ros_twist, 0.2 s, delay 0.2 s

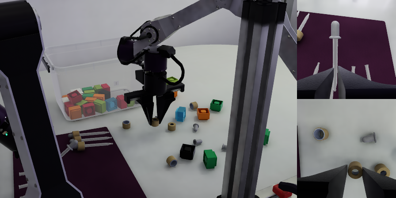R 357 -44 37, -1 1 -100, -2 -100 -1, 21. L 280 253 57, -3 -58 -82, -100 5 1, 5. Camera -355 355 518, 79 -42 -46, -47 -88 0

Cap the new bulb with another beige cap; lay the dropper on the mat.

right_twist: {linear: {x: -0.047, y: 0.102, z: 0.074}, angular: {x: 0.48, y: -0.04, z: 0.00}}
right_gripper: {position: 0.000}
left_twist: {linear: {x: 0.000, y: 0.000, z: 0.000}, angular: {x: 0.00, y: 0.00, z: 0.00}}
left_gripper: {position: 0.000}
